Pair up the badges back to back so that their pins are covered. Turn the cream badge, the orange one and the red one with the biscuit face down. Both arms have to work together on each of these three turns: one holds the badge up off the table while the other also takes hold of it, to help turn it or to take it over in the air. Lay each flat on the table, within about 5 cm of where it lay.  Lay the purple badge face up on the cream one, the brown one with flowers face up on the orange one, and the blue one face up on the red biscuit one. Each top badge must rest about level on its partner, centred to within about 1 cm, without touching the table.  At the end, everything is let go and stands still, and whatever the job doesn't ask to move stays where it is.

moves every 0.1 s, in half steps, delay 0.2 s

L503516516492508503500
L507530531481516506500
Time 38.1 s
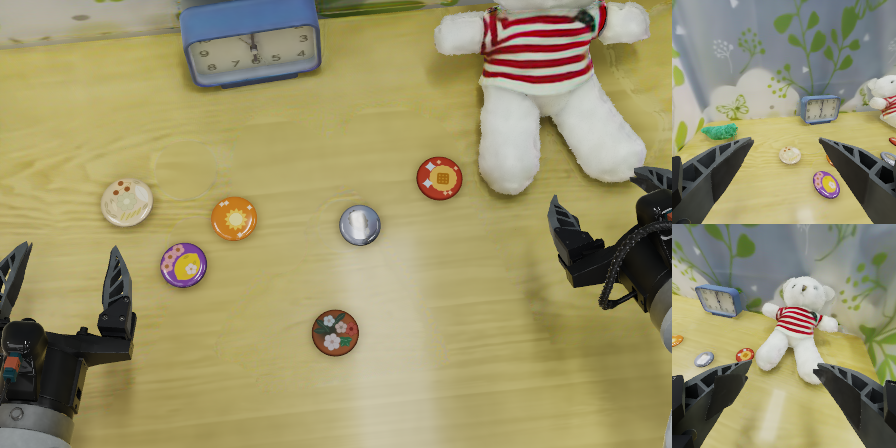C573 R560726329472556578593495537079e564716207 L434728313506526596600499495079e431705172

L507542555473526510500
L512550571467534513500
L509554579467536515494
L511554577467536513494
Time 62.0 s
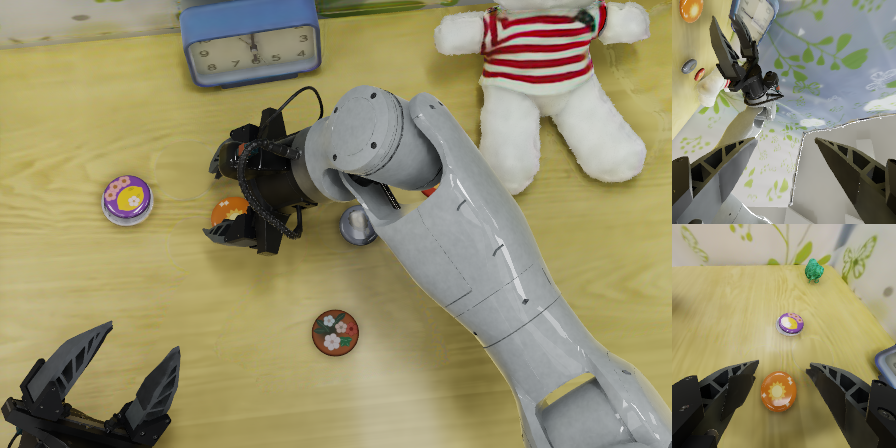C573 R467754332430571501501500600062e556714268 L456713289557463574435425513069e402694177

R506506501
hold
hold
R498518498
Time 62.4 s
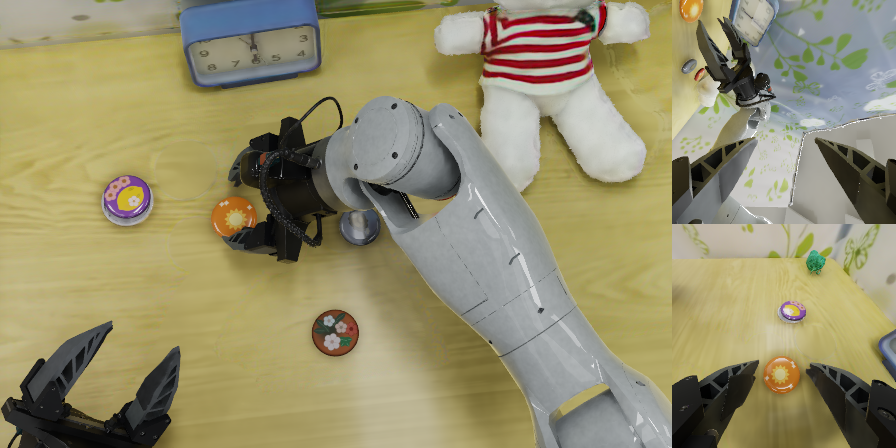C573 R469756331430571501501500600062e558714266 L456713289557463574435425513069e402694177

R498538498
R499538494
R499528494 Le475488514
R498514498 Le470486517
R498508498 L504500498
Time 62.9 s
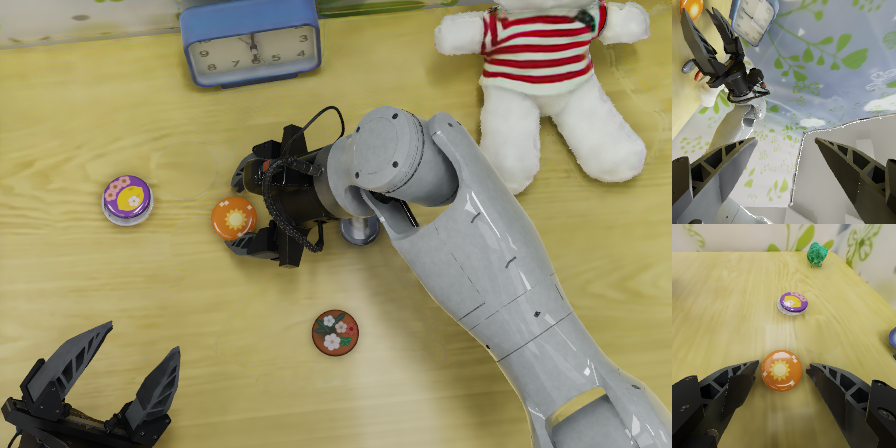C573 R469762331429571501501499600062e557715265 L456713289556463574434425512069e401693177

R496504498500500500479
R498504498500500500479
R498504498500500500488
R498502498500500500493
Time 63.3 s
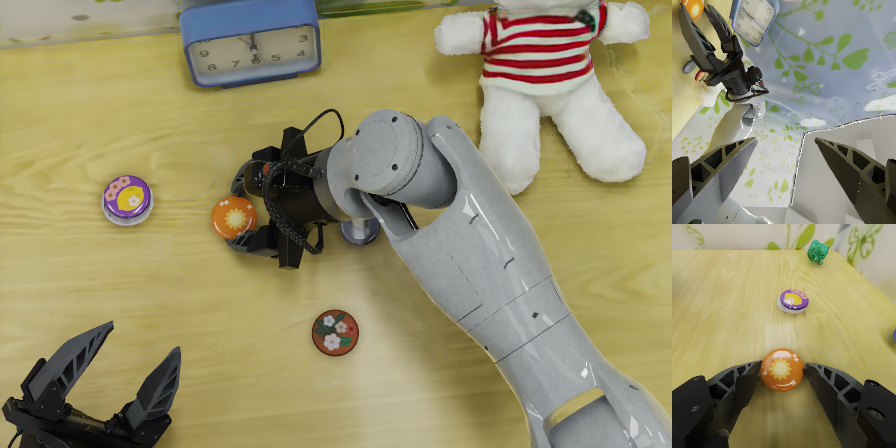C573 R469762331429571501501500600052e557715265 L456713289557463574435425513069e399692179

R500502498498500500493
R500502498498500500493
R500480498
R500458498
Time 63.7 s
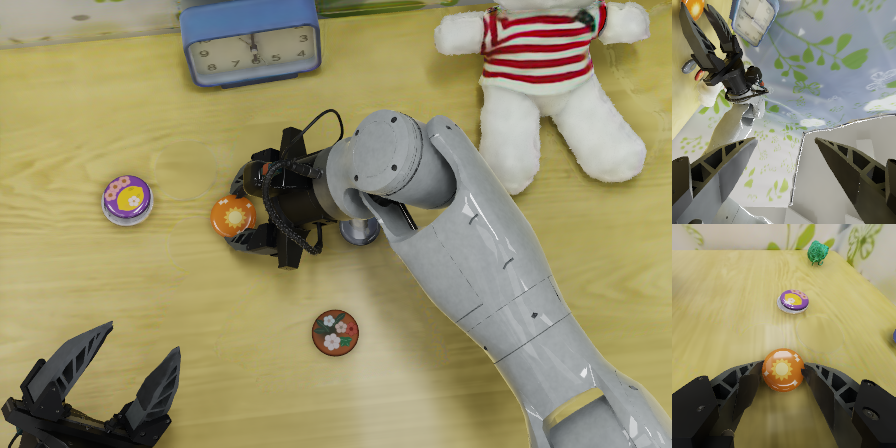C573 R469762331429571501501500600049e557715264 L456713289557463574435425513069e398692179

R500432500504498518490 Le483492512
R500418502507498537490 Le481490514
R511398491506498549490
R514376479507496557490
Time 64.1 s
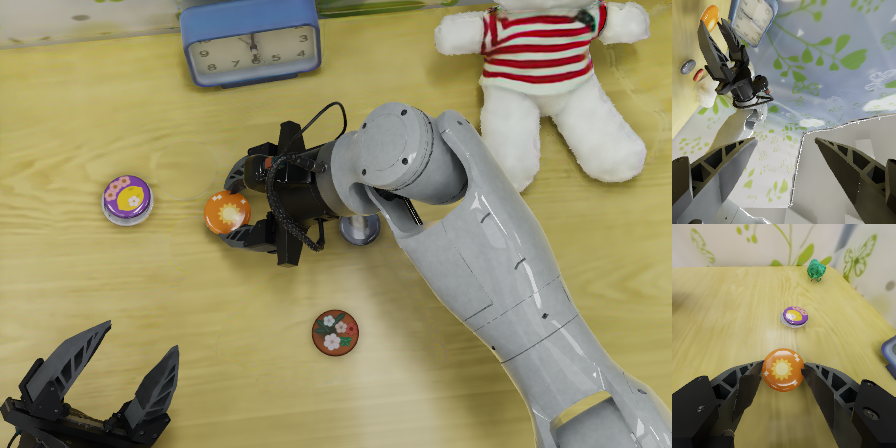C573 R468751330421561500500499600049e559716262 L456713289557463574435425513069e397691180

R516364473509498559490 L502494526506498505500
R515364469507498559490 L505486553509498509500
R507370468507498561490 L504474587517498514500e495544560
R501376472507498561490 L504470607521498516500e499556578
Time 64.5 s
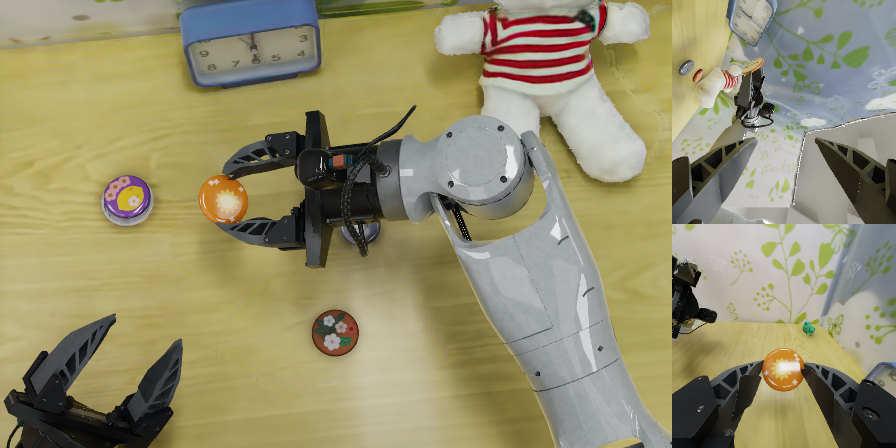C573 R470728325404529500498495600049e561718254 L457712292557463573436424511069e397693183

R492404477505498553490e480510478 L511464601523498516500
R485424487506498545490e481506490 L520464586521498516500
R485458493503496530490 L523472554515498511500
R486474497502498522490 L523478530509498507500
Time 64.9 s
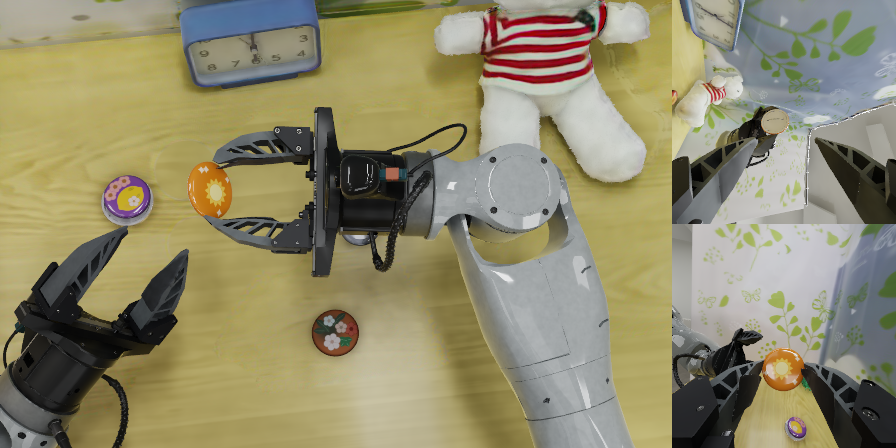C573 R469705320401488498499490599049e557721247 L459706311561460568445416500069e398703195

R494486499501500512490 L515492511
R498492500 L506496503
R500496500
R500494500
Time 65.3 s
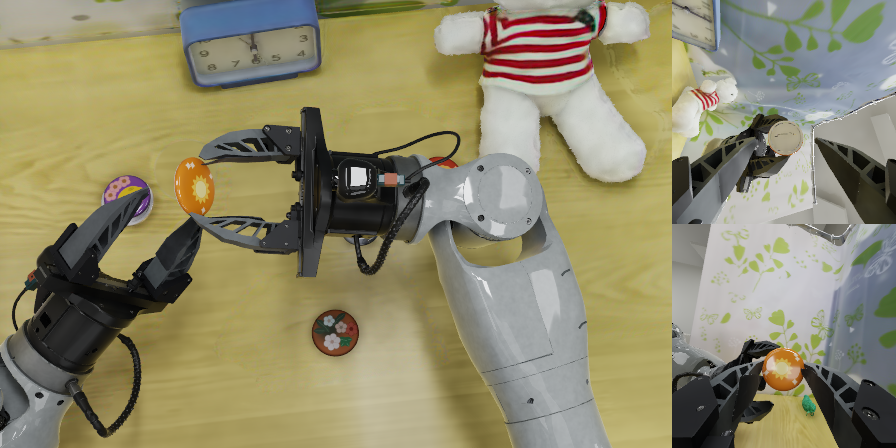C573 R467701319403476497500489599049e554722246 L463703316562459567449414495069e399707200

R502494500e508498505
R502494500e508498505
hold
hold
hold
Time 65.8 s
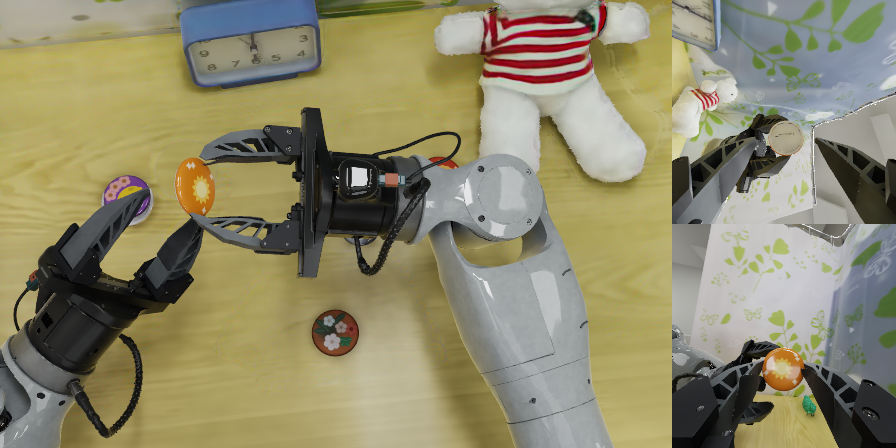C573 R467701319403475497500489599049e554722246 L463703316562459567449414495069e399707200

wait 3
L507492509500500500495
L517484516500500500495
L523480514
L523482508
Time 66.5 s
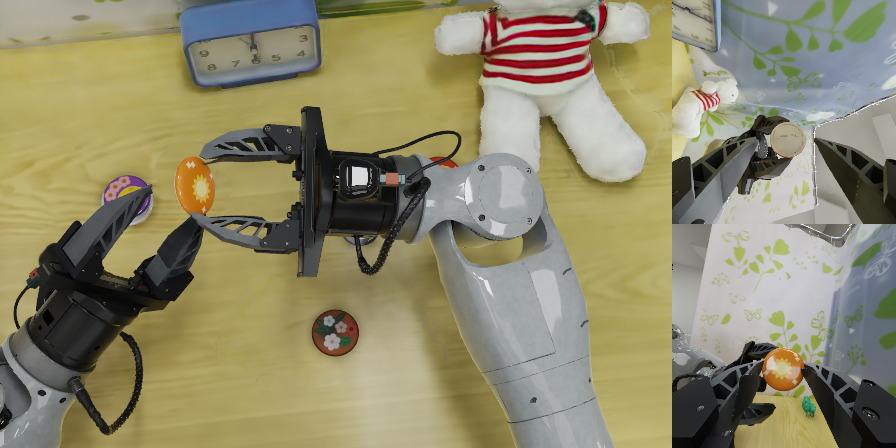C573 R467700319403475497500489599049e555722247 L464703317562460567449414495066e399707201

L518488506
L510490503
L504494502500500500476
L502498500500500500476
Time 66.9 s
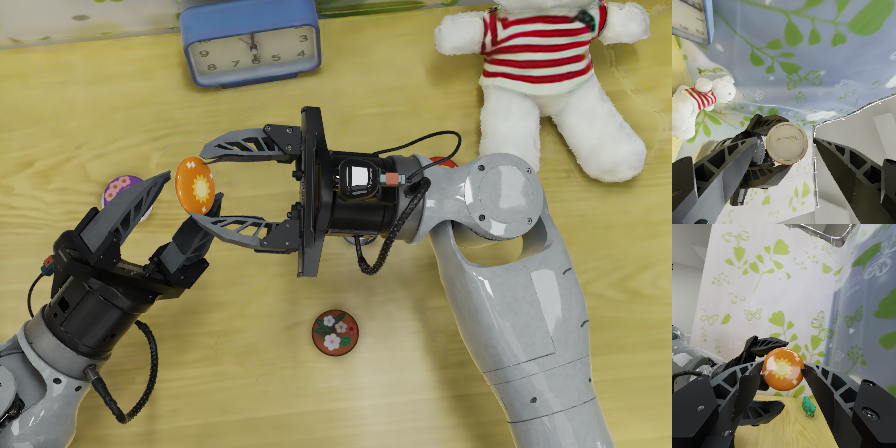C573 R467700319403475497500489599049e555722247 L467700319562459567449414495065e400709203

L500498500500500498487
L500498500500500498492
L500500500500500500492
L500500500500500500492
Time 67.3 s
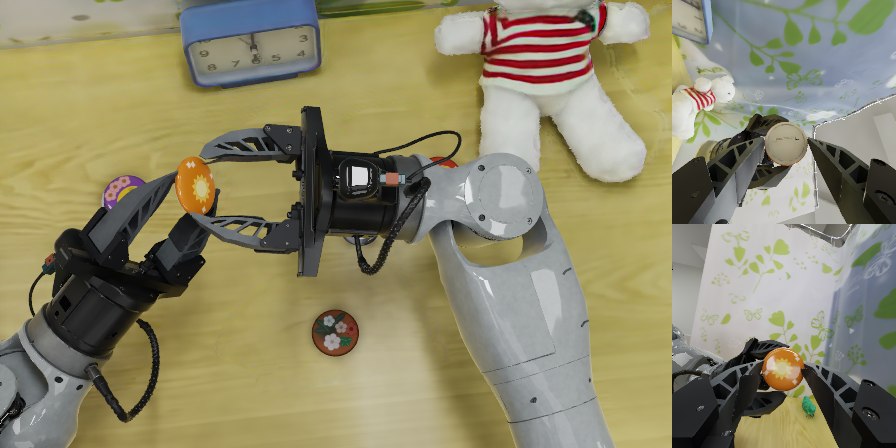C573 R467700319403475497500489599049e555722247 L468699319562459567449414495050e401709203

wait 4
R500502500500500500518
R500502500500500500518
R500500500500500500513
hold
hold
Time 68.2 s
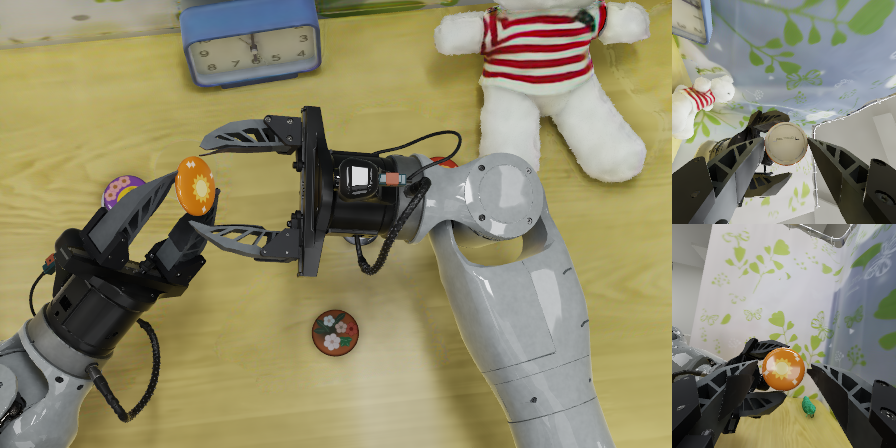C573 R467700319403475497500488599066e555722247 L468699319562459567449414495050e401709203

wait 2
R526496500 L490526497
R554492499 L480552494502500502490
R568490502498506500500 L488560501508502527490
R566490500494512501500e547494464 L501550506514506547490
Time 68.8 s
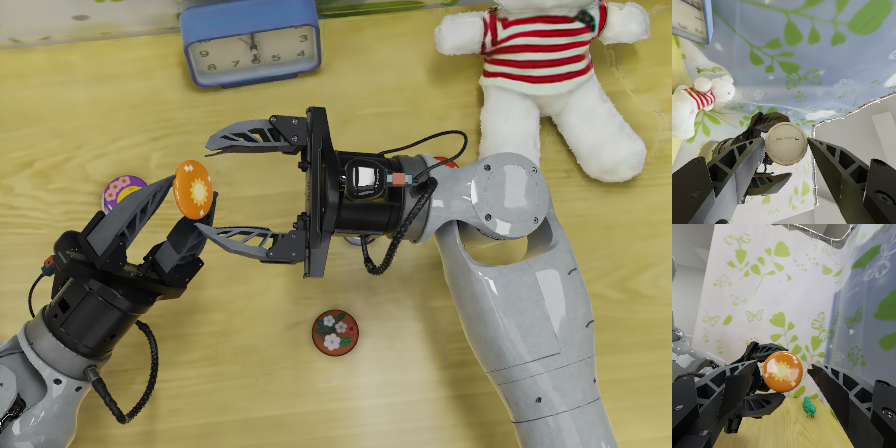C573 R470700319403475496499489599066e556722246 L466702319563458566449414494050e400709203

R573484493491518505500e553492445 L505540511519508556490
R582482485491520505500 L507542513519508556490
R586478482492520503500 L509544515519508556490
R586476482492520503500 L511548515519508556490
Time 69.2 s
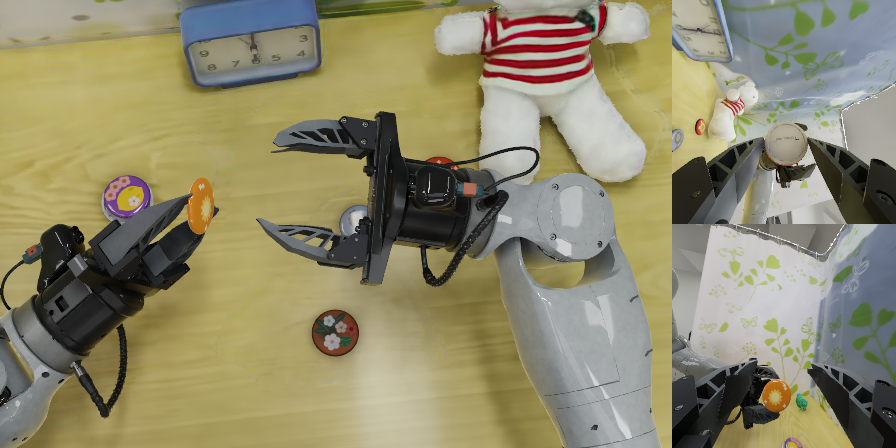C573 R486695318405471508510494599066e566720236 L468714319578478558484403485050e397707208

R584474480491520505500 L512550517519508556490
R584474478491518505500 L512550517519508556490
R576478481492516503500 L512548517519510556490
R566480486494516501500 L515546515519510556490e497500528
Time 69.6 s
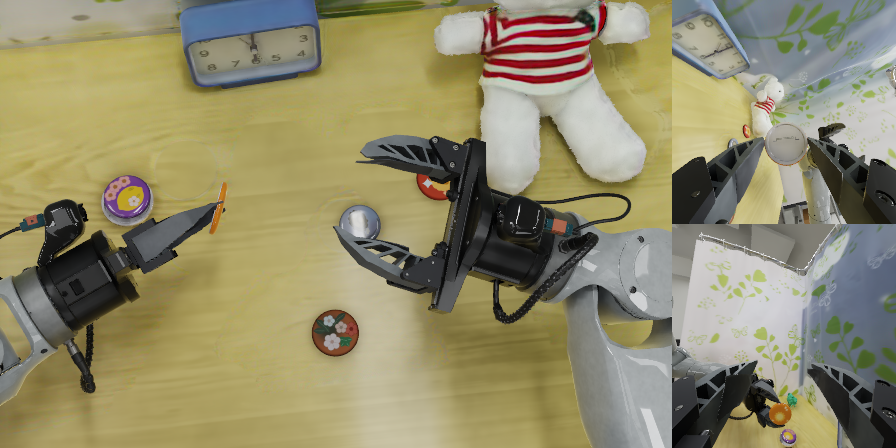C573 R501690315407468521522500598066e571718224 L470724322585501553518405473050e393705213

R547486490496512502500 L512548517519510556490e499502528
R533490493496508502500 L514546517519508554490
R516496495 L511546517519510554490
R506498499 L511546513519510554490
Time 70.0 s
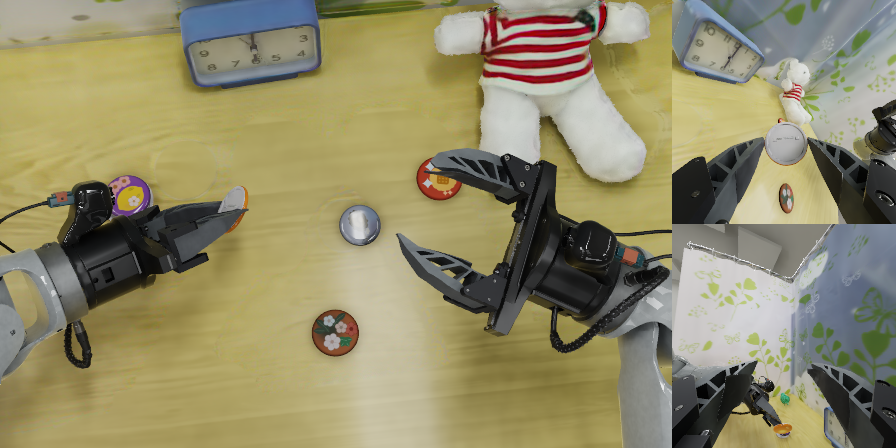C573 R513687312410468530531504595066e573715215 L472736325581531549553425459050e392704219

L505546514519510554490
L503546512519512554490
L497544512519510554490
L493542509519510554490
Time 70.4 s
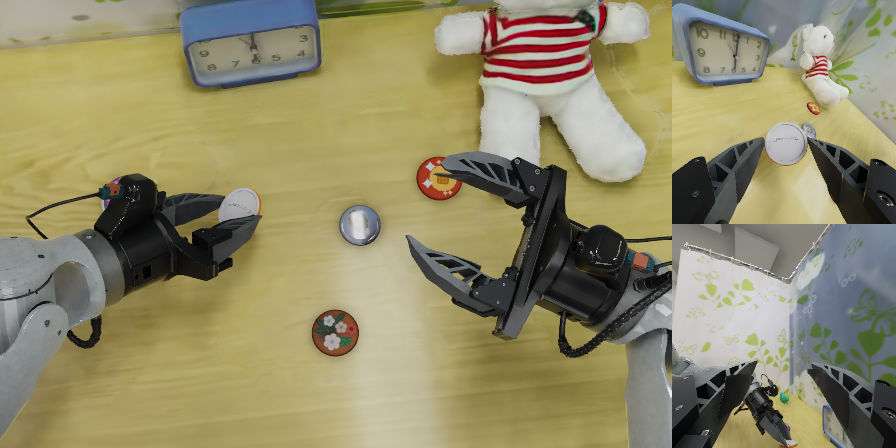C573 R514686312411468532532505595066e573715213 L472748329564557551576463446050e392703226

L491534507516510546490
L491528505513508537490
L496530502506504521490
L504534498
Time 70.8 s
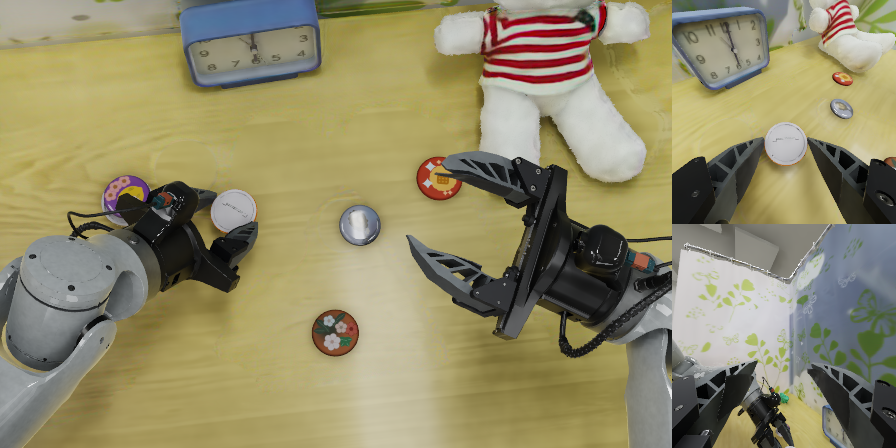C573 R514686312411468532532505595066e573715213 L469755331547569555579494439050e392703231

L500530500
L500522498
L502512498
L500508498
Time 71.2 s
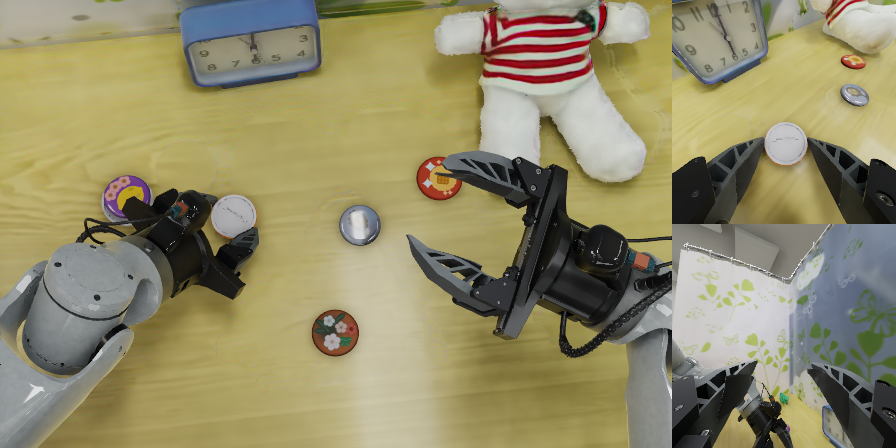C573 R514686312411468532532505595066e573715213 L469761331544571556579500438050e393704232

L500504498500500500514
L500504498500500500513
L500504498500500500509
hold
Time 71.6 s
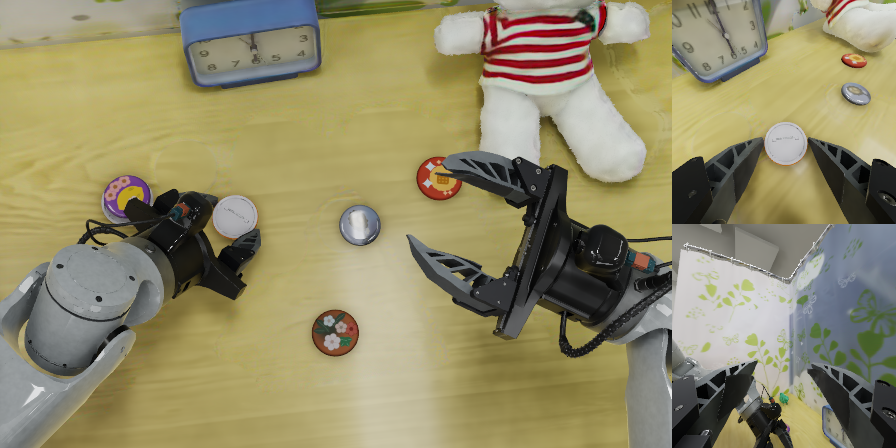C573 R514686312411468532532505595066e573715213 L469762331544571556579500438056e394704232

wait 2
L498476500
L498450500
L500456504
L499478506
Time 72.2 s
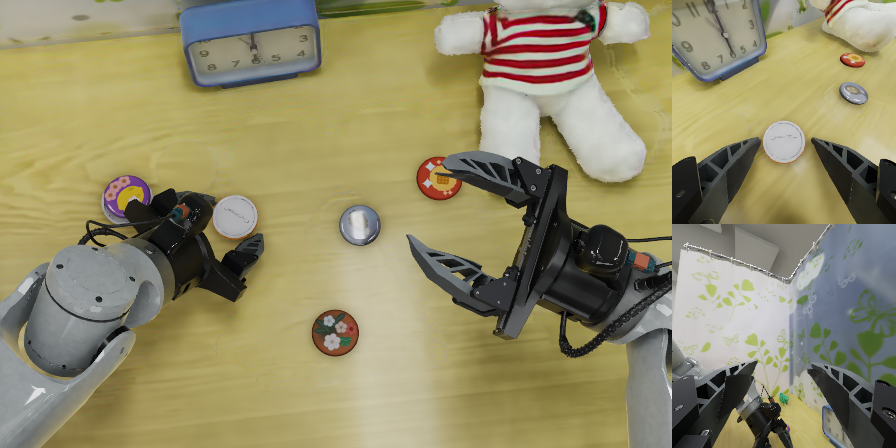C573 R514686312411468532532505595066e573715213 L469760330544571555579499438061e393704232

L500496502
L500496502
L500496502
hold
hold
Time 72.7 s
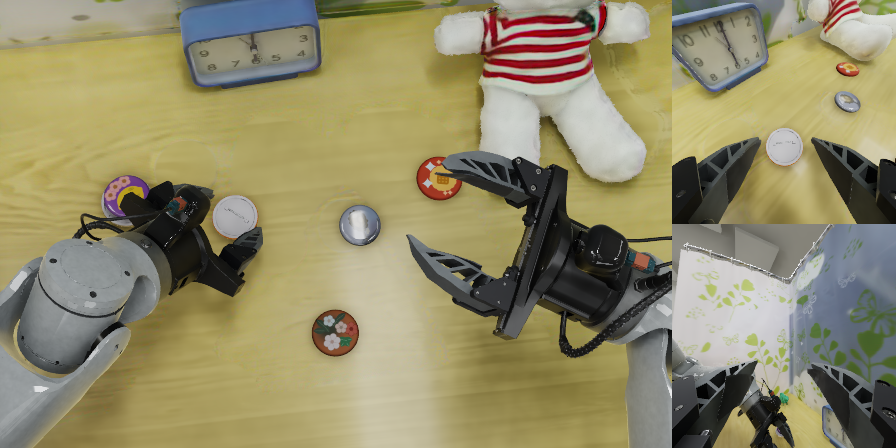C573 R514686312411468532532505595066e573715213 L469756331544571555579500438061e393703232

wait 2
L516488481
L533478463
L562476431
L582478413
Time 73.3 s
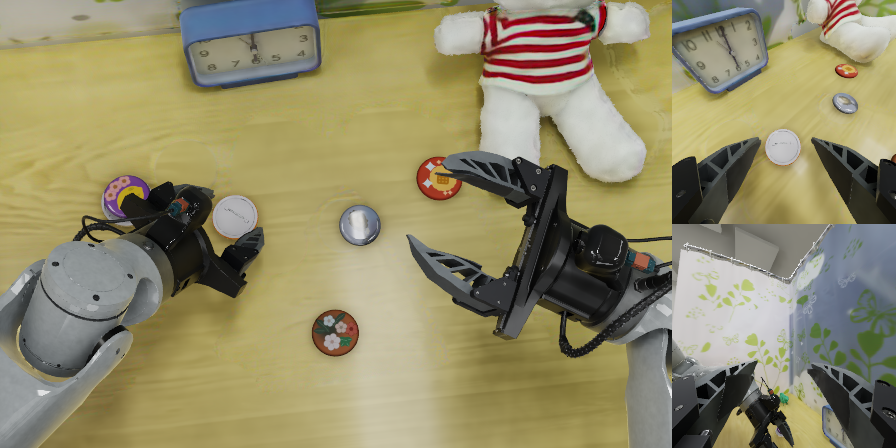C573 R514686312411468532532505595066e573715213 L471754329543571556579501439061e393704231

L595488402
L595498400e531528473
L583512409e524520480
L573522420
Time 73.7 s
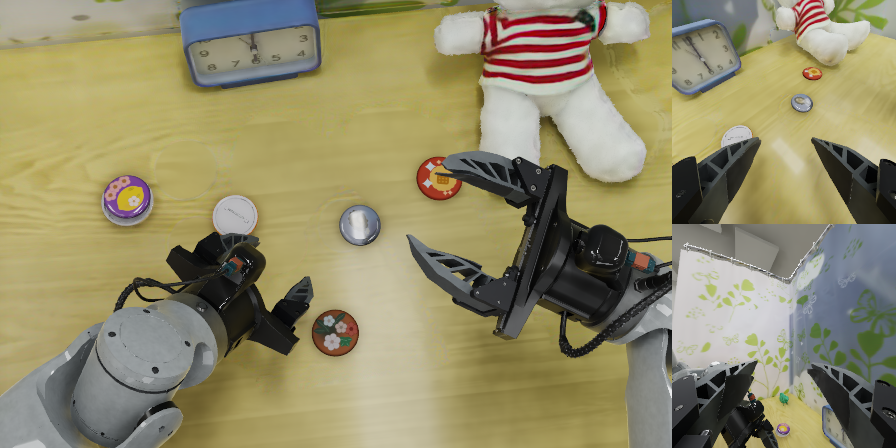C573 R514686312411468532532505595066e573715213 L485751314542571557579502439061e398709225

L551526444
L536524461
L516516483
L507508491e497498508
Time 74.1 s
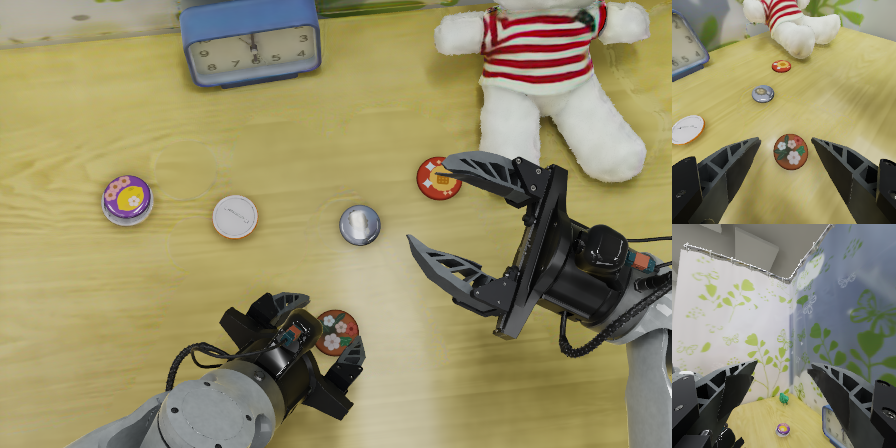C573 R514686312411468532532505595066e573715213 L497754300543570556579501438061e402712221

L502502498e497498508
hold
hold
hold
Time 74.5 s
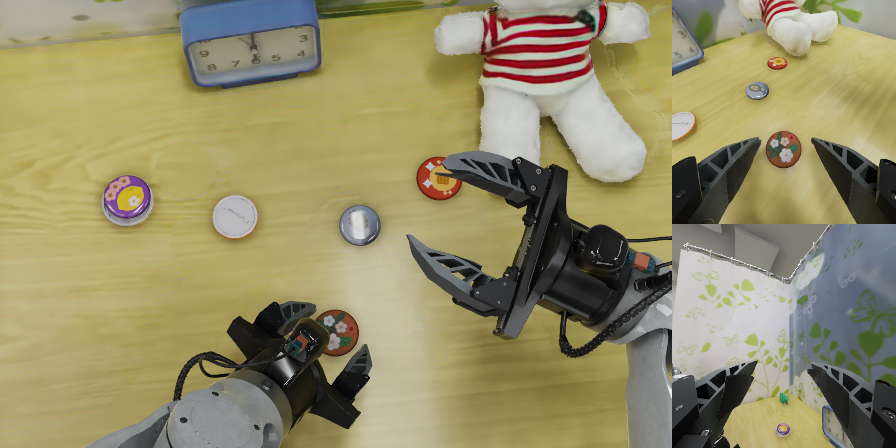C573 R514686312411468532532505595066e573715213 L498755300544571556579500438061e402713221

L498512500
L494522501
L494530501
L496528502
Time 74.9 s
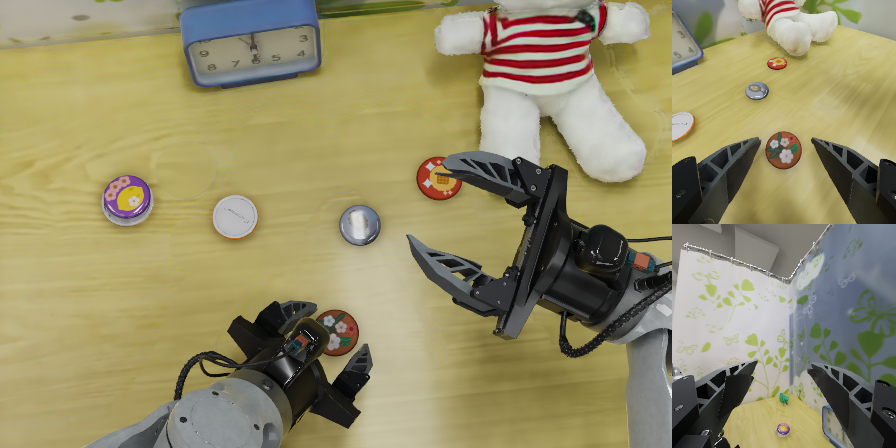C573 R514686312411468532532505595066e573715213 L498756300544570556579500438061e402712221

L498522500
L498516500e493494513
L498510500e493494515
L498506500
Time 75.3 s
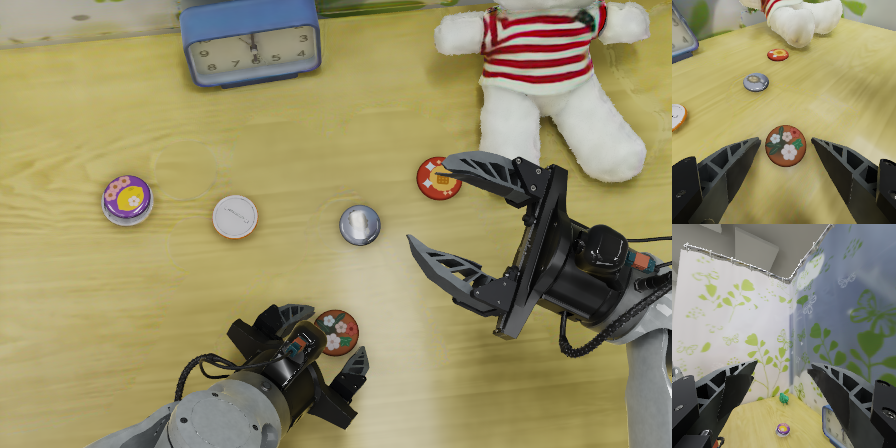C573 R514686312411468532532505595066e573715213 L497761300544571556579499438061e402712222

L500504500500500500480
L498502500500500500480
L498502500500500502488
L498502500500500502492
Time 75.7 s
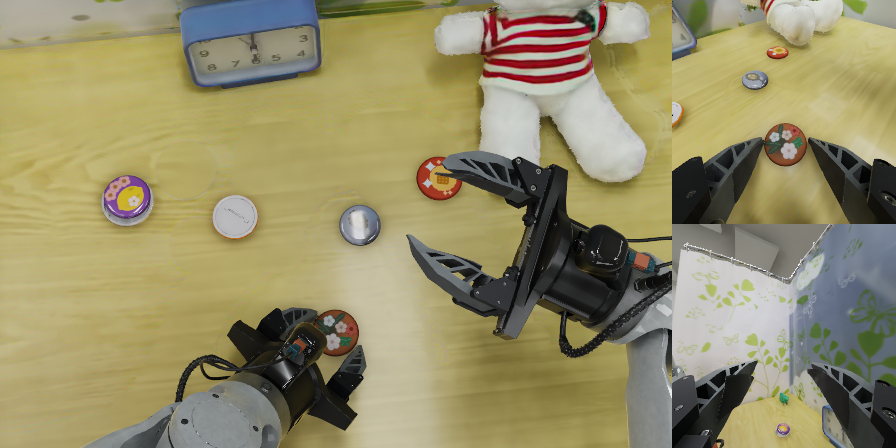C573 R514686312411468532532505595066e573715213 L497762300544571556579500438051e401711223

L500502500500500500492
L500502500500500500492
L500480500
L500456500
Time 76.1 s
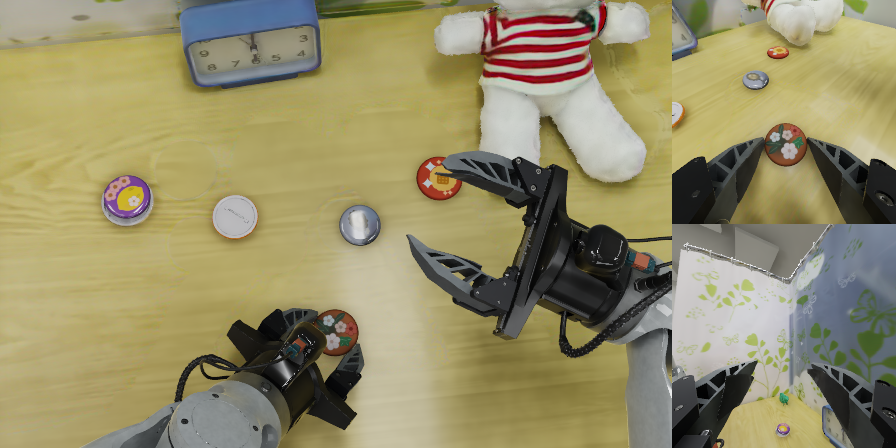C573 R514686312411468532532505595066e573715213 L497762300544571556579500438050e401711223

L502462504
L502482504
L502496500
L502496500
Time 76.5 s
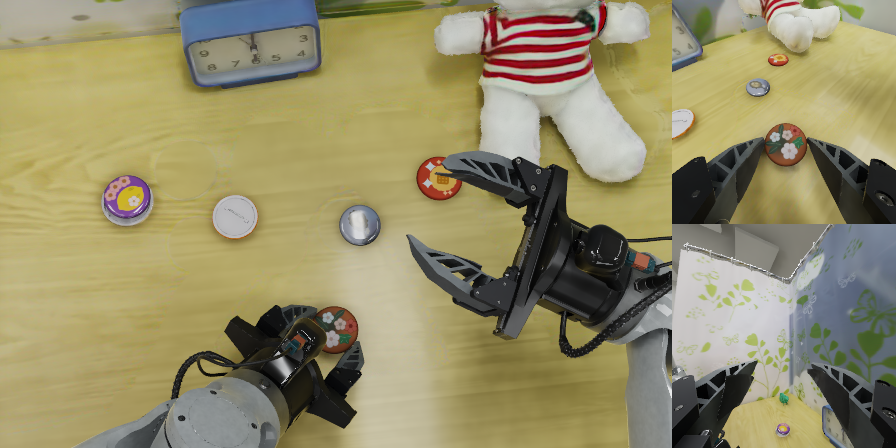C573 R514686312411468532532505595066e573715213 L497757300543571555579500438050e400711224

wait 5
L482486522
L462472543
L430462580
L413462601
L397474617
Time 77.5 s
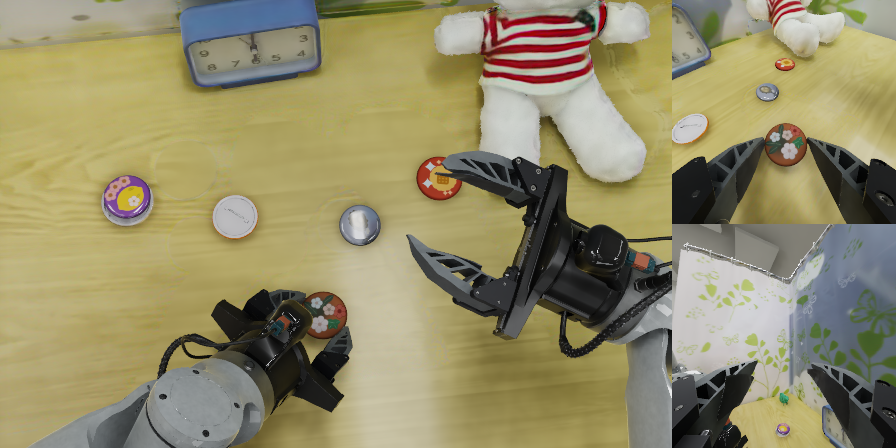C573 R514686312411468532532505595066e573715213 L493754305545571554578498438050e398709226

L397486617e457446548
L417514593e472460540
L435538570
L467550529
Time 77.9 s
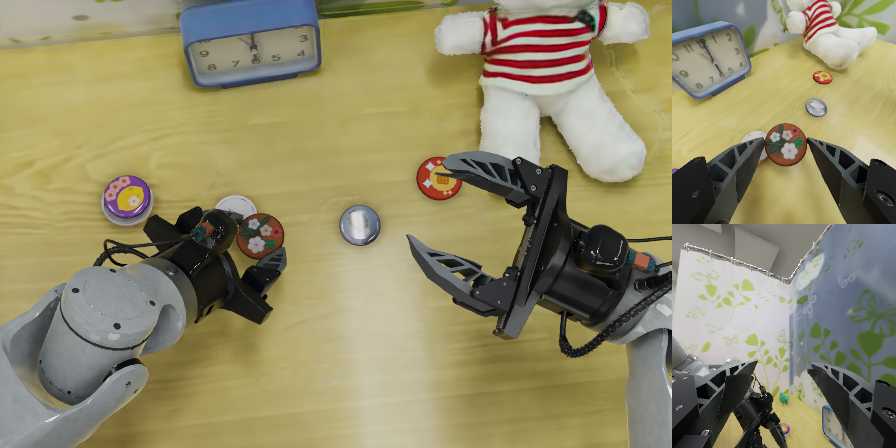C573 R514686312411468532532505595066e573715213 L475750325545570555578499438049e390700233

L483546511
L500534498
L502524496
L500512498
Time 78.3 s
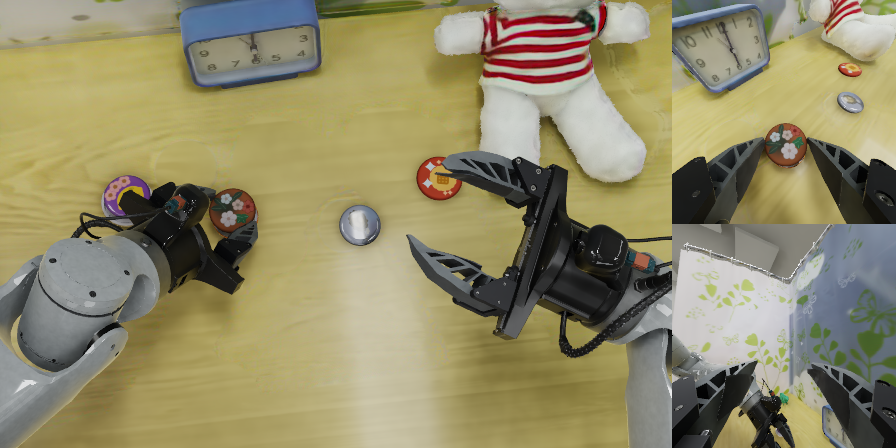C573 R514686312411468532532505595066e573715213 L469758332543571556579500438049e389699236

L500508500
L500506500498500500514
L500504498498500500513
L500502500500500500509
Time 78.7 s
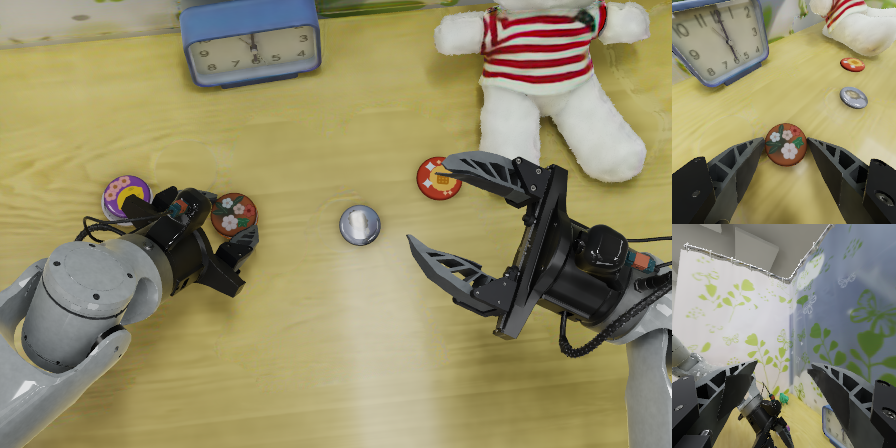C573 R514686312411468532532505595066e573715213 L469759332543571556579500438051e390699236

hold
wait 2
L500476500
L500448500
L500454504
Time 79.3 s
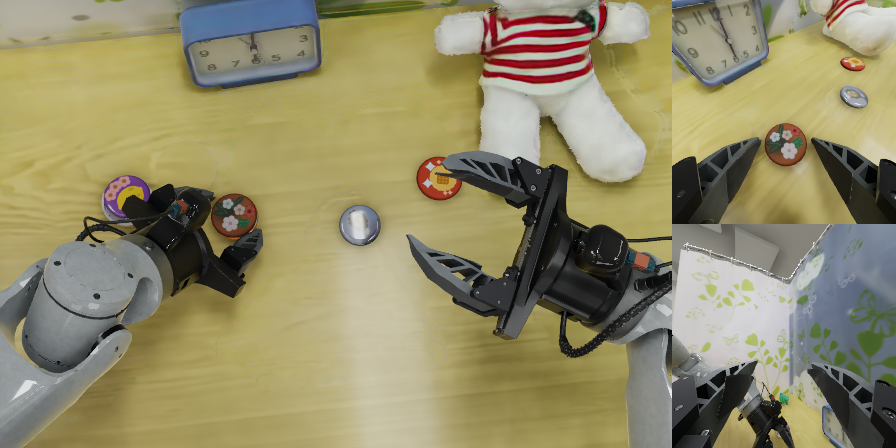C573 R514686312411468532532505595066e573715213 L469759331544571555579499438061e390699236

L500480504
hold
hold
L526490506500510500500
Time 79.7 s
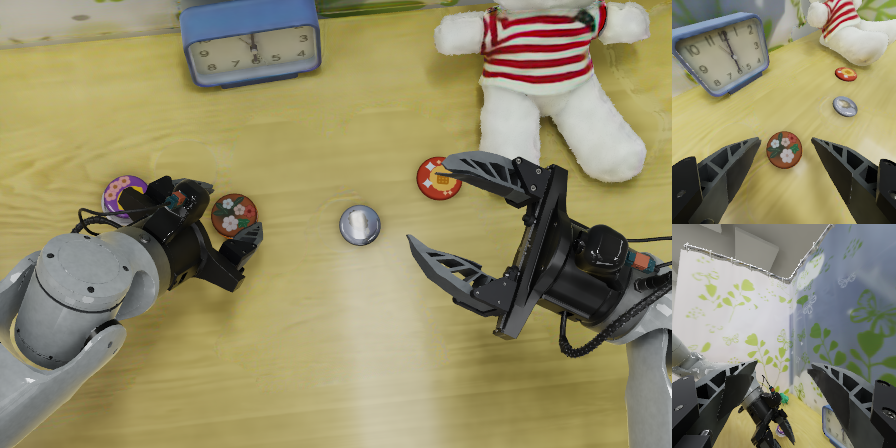C573 R514686312411468532532505595066e573715213 L470753332544571556579500438061e390698238

L553482511500518500500
L590478524502524500500
L614482528500528500500
L628486532500530500500
L623494533502528500500
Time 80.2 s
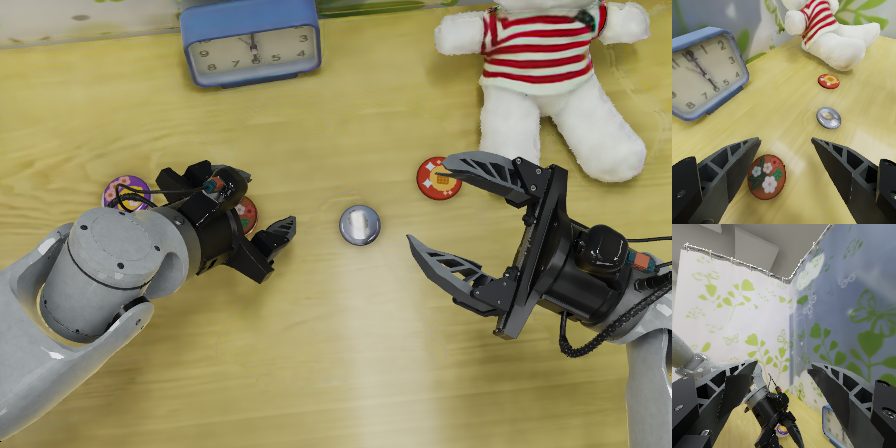C573 R514686312411468532532505595066e573715213 L486750334552571547568499426061e396700247

L624504531500526500505
L622512531500528500505
L606520528502528502500
L588528526502524502500
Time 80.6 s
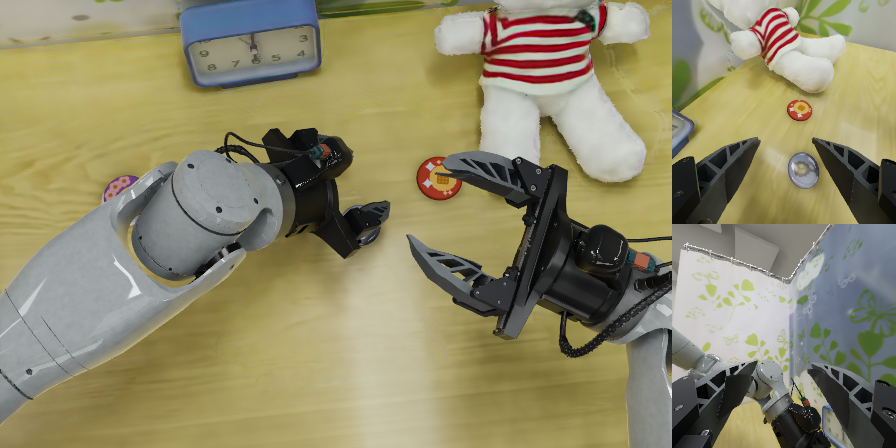C573 R514686312411468532532505595066e573715213 L509750339560571537553499415064e409700262

L559526517500518502500
L533522511500514502500
L511514509500506502500
L504506504
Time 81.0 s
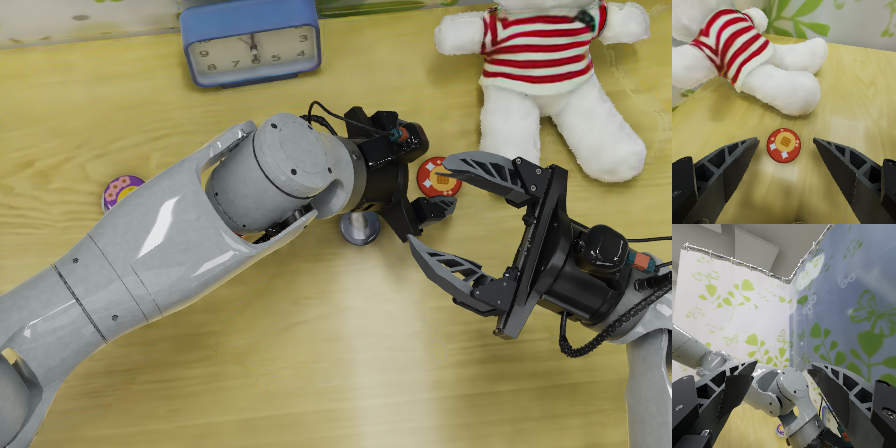C573 R514686312411468532532505595066e573715213 L525754343566570527539499408065e423697273

hold
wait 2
L500516500
L500534500
L498536498
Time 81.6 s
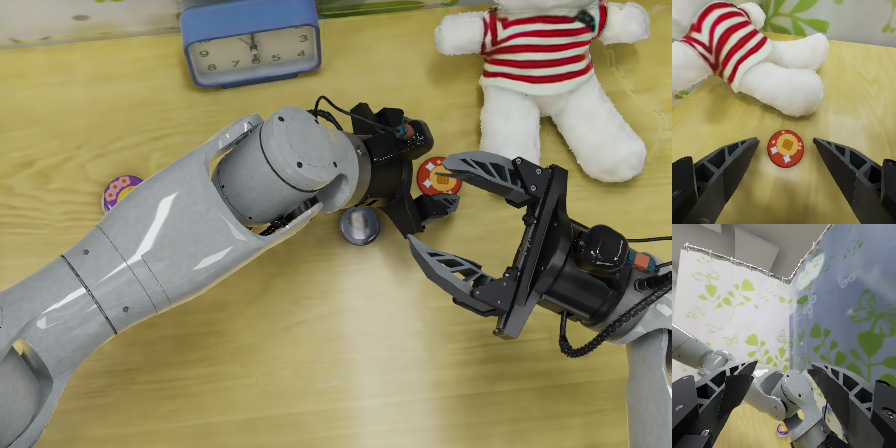C573 R514686312411468532532505595066e573715213 L526756344566571526537500407065e425697274

L500528498
L500514500
L500508498
L500504498500500500476
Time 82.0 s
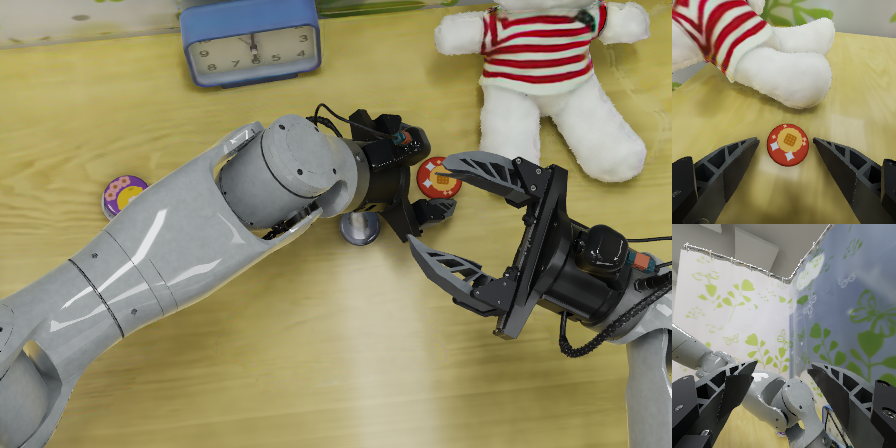C573 R514686312411468532532505595066e573715213 L526761344565571526538500407065e426698274

L500504498500500500476
L500502498500500500486
L500502498500500500492
L500502498500500500492
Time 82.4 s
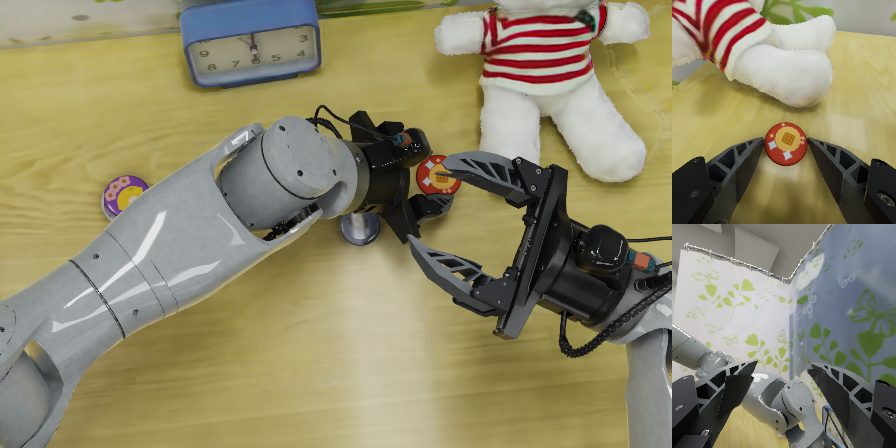C573 R514686312411468532532505595066e573715213 L526762344565571526537500407050e426698274

L500502498500500500492
L500480498
L500458498
L492440497489498487490
L482436494478494478490
L468436495466490471490
